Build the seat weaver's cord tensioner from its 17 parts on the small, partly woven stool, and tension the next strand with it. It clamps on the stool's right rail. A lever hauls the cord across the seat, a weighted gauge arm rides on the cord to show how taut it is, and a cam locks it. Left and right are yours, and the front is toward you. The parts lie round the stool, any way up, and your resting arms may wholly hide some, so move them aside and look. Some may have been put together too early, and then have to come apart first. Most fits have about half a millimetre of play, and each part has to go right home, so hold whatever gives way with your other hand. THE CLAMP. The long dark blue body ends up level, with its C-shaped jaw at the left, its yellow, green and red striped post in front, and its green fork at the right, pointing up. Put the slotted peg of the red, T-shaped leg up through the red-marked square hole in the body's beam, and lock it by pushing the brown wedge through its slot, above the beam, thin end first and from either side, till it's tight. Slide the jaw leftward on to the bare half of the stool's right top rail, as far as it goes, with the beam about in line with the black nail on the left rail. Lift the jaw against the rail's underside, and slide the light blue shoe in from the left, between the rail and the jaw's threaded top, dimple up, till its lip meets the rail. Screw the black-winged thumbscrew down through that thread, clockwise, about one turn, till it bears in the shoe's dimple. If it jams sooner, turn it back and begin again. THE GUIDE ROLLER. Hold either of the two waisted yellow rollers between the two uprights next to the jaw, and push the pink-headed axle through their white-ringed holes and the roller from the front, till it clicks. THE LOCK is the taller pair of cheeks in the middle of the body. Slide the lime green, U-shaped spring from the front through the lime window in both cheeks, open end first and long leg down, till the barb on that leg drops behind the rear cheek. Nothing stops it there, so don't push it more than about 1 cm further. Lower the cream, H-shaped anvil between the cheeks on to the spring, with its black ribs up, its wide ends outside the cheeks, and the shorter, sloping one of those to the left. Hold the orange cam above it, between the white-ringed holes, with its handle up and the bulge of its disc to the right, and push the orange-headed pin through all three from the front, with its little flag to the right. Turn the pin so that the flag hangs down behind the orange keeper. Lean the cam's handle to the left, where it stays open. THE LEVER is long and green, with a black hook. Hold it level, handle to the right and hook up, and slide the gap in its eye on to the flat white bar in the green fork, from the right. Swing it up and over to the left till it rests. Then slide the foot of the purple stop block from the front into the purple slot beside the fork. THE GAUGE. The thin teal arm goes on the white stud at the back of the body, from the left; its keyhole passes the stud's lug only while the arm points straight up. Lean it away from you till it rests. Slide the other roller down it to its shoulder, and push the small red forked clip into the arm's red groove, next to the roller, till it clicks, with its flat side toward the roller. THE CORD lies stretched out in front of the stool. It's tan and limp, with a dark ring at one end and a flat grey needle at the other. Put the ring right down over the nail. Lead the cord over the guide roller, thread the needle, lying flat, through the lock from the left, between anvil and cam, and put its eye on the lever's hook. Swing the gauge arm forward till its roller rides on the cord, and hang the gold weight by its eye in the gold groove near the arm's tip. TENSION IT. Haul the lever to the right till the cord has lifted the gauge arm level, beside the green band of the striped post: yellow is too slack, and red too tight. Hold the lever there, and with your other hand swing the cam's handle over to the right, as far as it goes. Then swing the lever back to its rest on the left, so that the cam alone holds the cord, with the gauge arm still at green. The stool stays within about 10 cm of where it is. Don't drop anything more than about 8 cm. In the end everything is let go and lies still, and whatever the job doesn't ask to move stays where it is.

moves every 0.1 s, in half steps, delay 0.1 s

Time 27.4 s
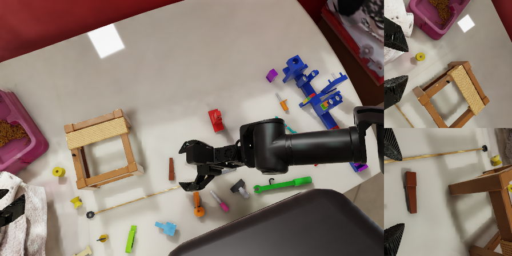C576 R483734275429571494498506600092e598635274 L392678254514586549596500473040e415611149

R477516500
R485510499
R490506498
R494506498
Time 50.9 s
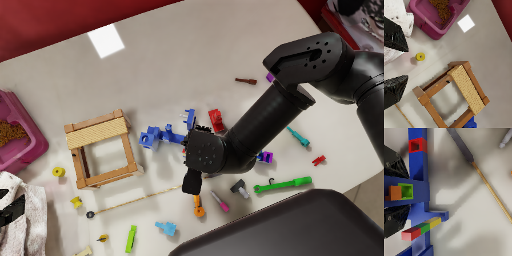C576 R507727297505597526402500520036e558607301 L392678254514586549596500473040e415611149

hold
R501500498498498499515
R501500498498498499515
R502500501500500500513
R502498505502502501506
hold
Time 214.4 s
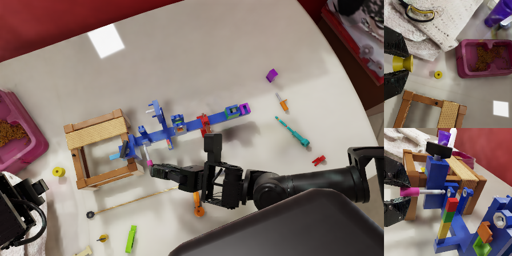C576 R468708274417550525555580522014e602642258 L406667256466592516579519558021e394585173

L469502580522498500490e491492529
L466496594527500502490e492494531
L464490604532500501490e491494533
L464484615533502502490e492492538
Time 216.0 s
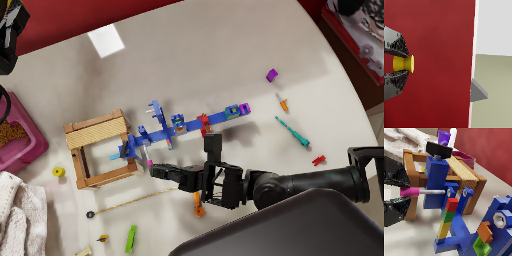C576 R468708274417550525555580522014e602642258 L411620351510517598599494491021e392579208

L637442518531566531490e514498557
L642466493528568534490e517500556
L644490470524568537490e519502557
L638514448519570540490e520502553
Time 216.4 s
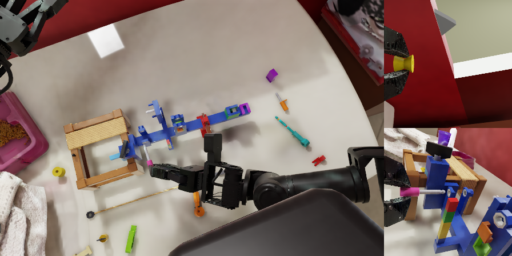C576 R468708274417550525555580522014e602642258 L442609352555504583580524445021e395578220

L625538431515570540490e523502552
L607554417514568542490e524504550
L588574405510568547490e524504548
L562588400505568547490e527504547
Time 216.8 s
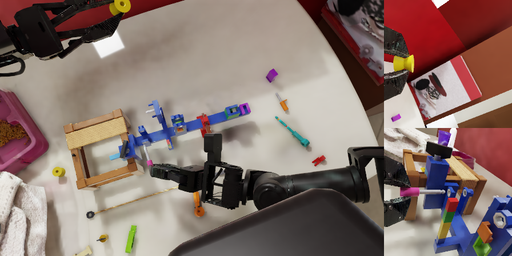C576 R468708274417550525555580522014e602642258 L470620333589523539523551417021e400579231

L537592399505566547490e527504547
L513600400504562546490e528506543
L489600406501558548490e528506539
L469596415501556548490e527506536
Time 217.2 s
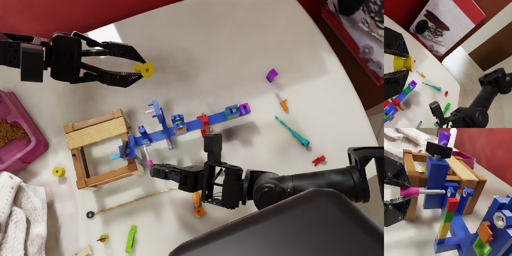C576 R468708274417550525555580522014e602642258 L475637313587550502472552419021e405580239

L452586426500552545490e528506534
L438576438500548545490e526506532
L430568447499544542490e524504526
L428554459500540539490e525506525
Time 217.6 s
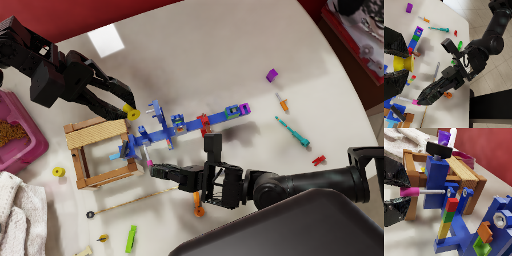C576 R468708274417550525555580522014e602642258 L464654297560575473429535439021e410581246

L427546467499536536490e522504521
L431534478498530533490e521504519
L436526484499526530490e518504515
L446518490500522523490e515504512
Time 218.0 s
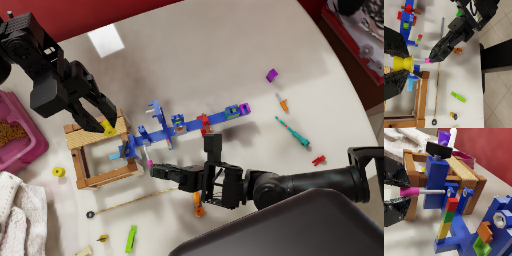C576 R468708274417550525555580522014e602642258 L447664290527587459408510462021e415582251

L457512494500516517490e513504511
L471508497499512513490e510502508
L479504498499506508490e505502504
L492502499e502502501
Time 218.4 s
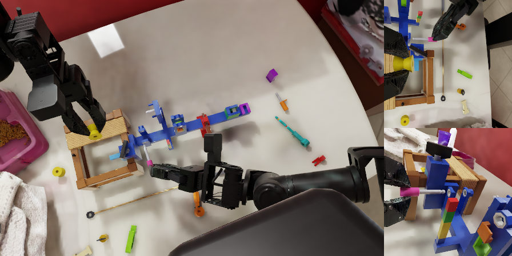C576 R468708274417550525555580522014e602642258 L441665289514589457404501471021e417582252

hold
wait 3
L515488506509500504490
L530476512521500508490
L542494518526502506490
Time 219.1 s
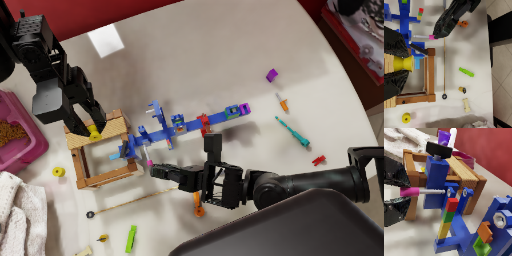C576 R468708274417550525555580522014e602642258 L443665290511592463405500470021e415579250

L545530515524502505490
L544548508518502505490
L544552508516502504490
L541558510518500505490
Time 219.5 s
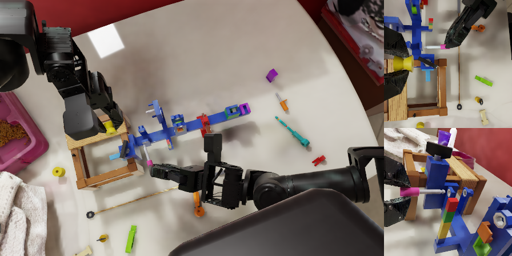C576 R468708274417550525555580522014e602642258 L451673294507597478404500471021e411577247

L541556505516500504490
L538558502514500503490
L535562505514500503490
L533560502512502502490
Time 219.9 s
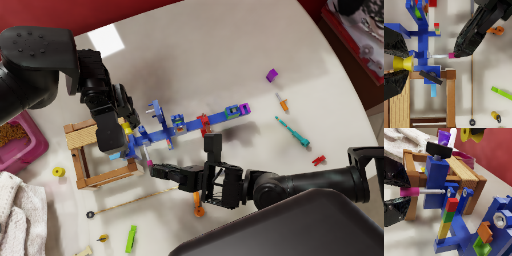C576 R468708274417550525555580522014e602642258 L457683296504599488404500470021e411580247

L522534498506502502490
L515530495
L506536500504500501490
L507540498
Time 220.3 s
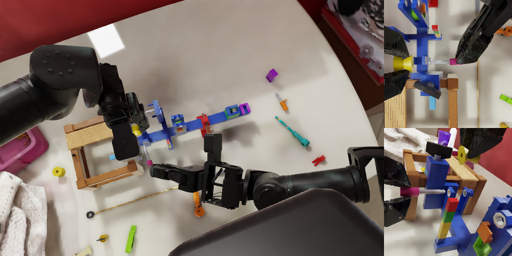C576 R468708274417550525555580522014e602642258 L461692296502600494404500471021e412584248

L506532496
L504524500
L502520501502500501490
L503518499
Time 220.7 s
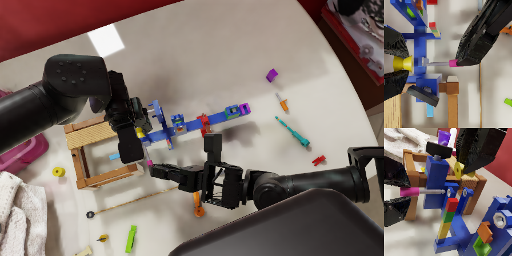C576 R468708274417550525555580522014e602642258 L461697297502600495404500471021e413587248

L503518497
L503514499
L502512501
L500514500
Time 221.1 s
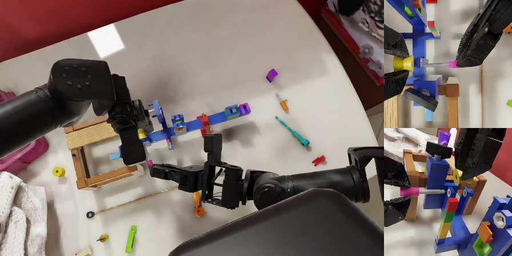C576 R468708274417550525555580522014e602642258 L462700296502600495404500471021e414588249

L501510498
L501504498
hold
hold
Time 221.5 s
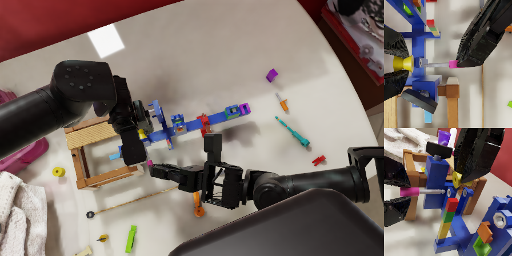C576 R468708274417550525555580522014e602642258 L462701296502600495404500471021e414589249

L503504499502498501490
L504504500
L501506496
L498508499
L499510497
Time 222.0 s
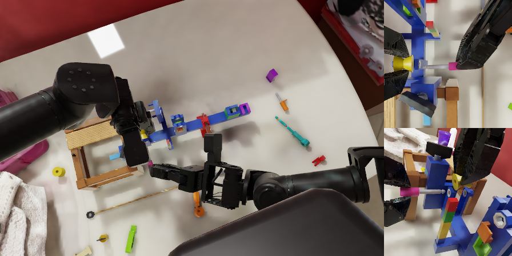C576 R468708274417550525555580522014e602642258 L463702296502600496404500470021e414590249

L501512496
L501512498489500496490
L500510500477500493490
L499512502473498492490
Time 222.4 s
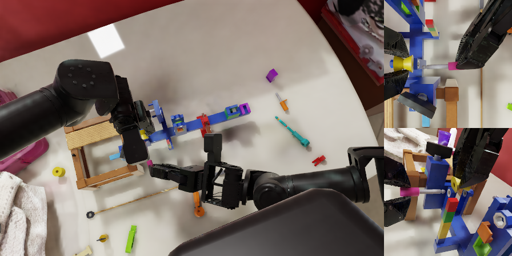C576 R468708274417550525555580522014e602642258 L463703296504599491405501470021e417591251

L499514504473500492490
L497512501484500496490
L497508501
L496502499
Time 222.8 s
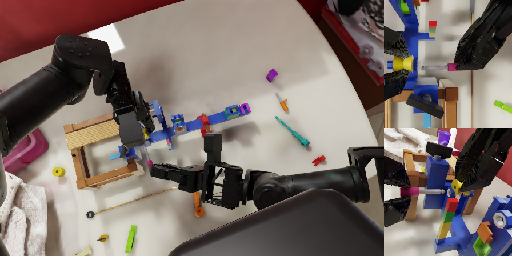C576 R468708274417550525555580522014e602642258 L463705297508597477405501470021e426595257

hold
hold
L498506499
L498512499
L501512498
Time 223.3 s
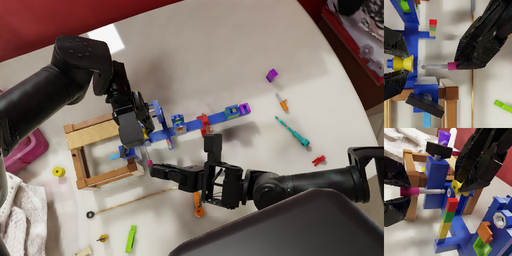C576 R468708274417550525555580522014e602642258 L462706297508597477405501470021e426595257

L501512498
L500514500
L500512500
L501504498
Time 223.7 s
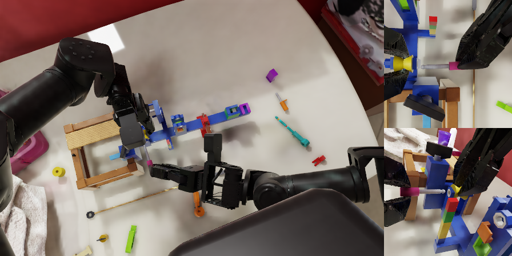C576 R468708274417550525555580522014e602642258 L462708297508597477405500470021e427597257

hold
hold
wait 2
R500500504502506501490
R503500510502512501490
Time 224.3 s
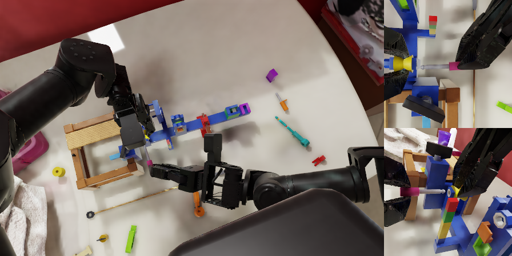C576 R468707274417550526555580522014e602643258 L462708296508597477405500470021e427597257

R504502501500508500490
hold
hold
hold
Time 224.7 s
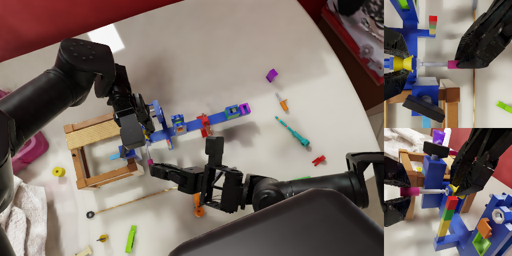C576 R468708274418550529556581520014e601643256 L462708296508597477405500470021e427597257

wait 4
R499500502498500499490
hold
R496500509
R496500516
R495500519
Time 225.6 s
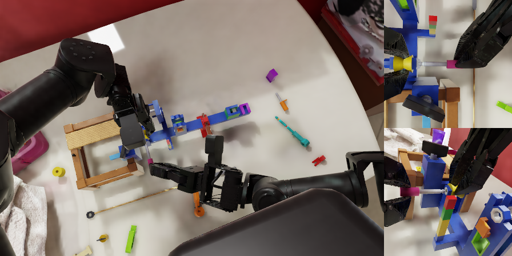C576 R468708275419550529556580519014e601643256 L462708296508597477405500470021e427597257

R494498517
R494500517
R494500517
R495500513
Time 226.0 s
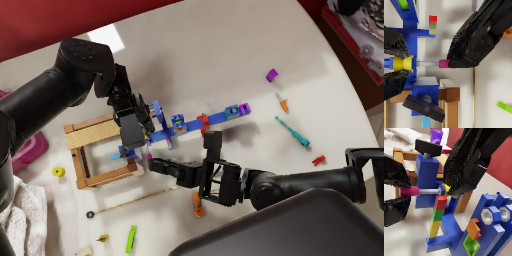C576 R467708278418550529556580519014e600643257 L462708296508597477405500470021e427597257

R498498510
R499498508
R499498508
R500498506
R498498506
R498498506
R499498504
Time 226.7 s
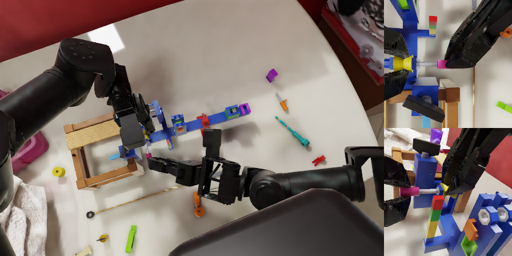C576 R467708279418550529556580519014e600643258 L462708296508597477405501470021e427597257

hold
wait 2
R496498509 L500502500500500500514
R495498518 L500502500500500500505
R493498523498498499490
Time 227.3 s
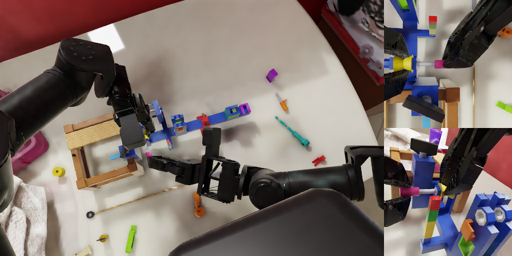C576 R467708280419550529556580519014e600643259 L463708296508597476405501470024e427597257

R492500521 L500500504
R495500519 L500498506
R494500515 L500498504
R495500513 L499498502
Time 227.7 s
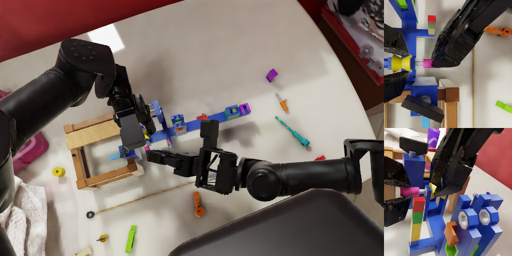C576 R465708285419551528557580518014e598643261 L462709296508597476405500470026e427597257

R495500513 L499498502
R495500513498500499490
R494500515
R497500507
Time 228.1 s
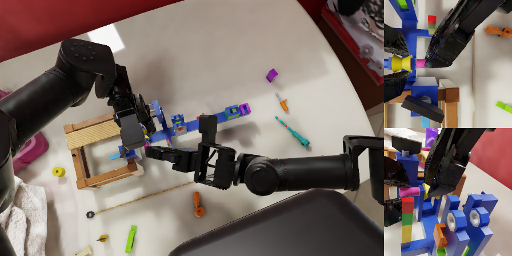C576 R464708287419551527557580518014e598642262 L463709296508597476405500470026e427597257

R498500506 Le498510495
R500500506 Le500510496
R500500506 L503504497
R500500506
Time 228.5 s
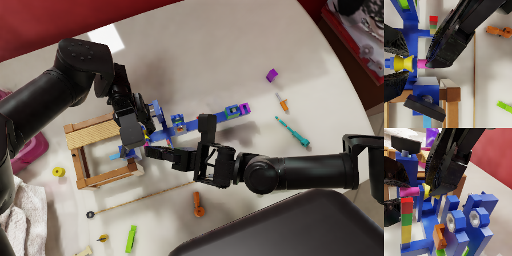C576 R464708287419551527557580518015e597642263 L462708297508597477405501470026e427598257

R500500506
R500500506
R500500506
R500500506
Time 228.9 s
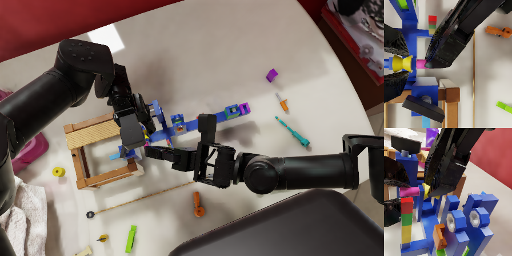C576 R464708287419551527557580518015e597642263 L462708296508597476405501470026e427598257

R500500504
R500500504
R500500506
R500498506
R500498504500502500514 L500500500500500500515
R500500504500502500511 L500500500500500500515
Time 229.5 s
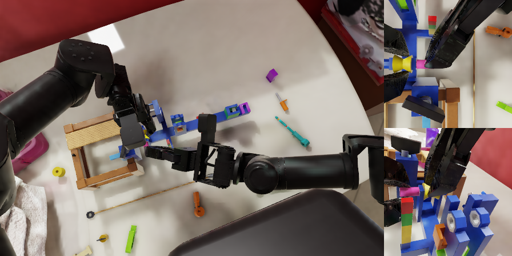C576 R464708287419551527557580518015e597642263 L463708296508597477405501470027e427598257

R499500504500502500509 L500500500500500500512
R500504496 L500500500500500500505
R501504496
R501502496
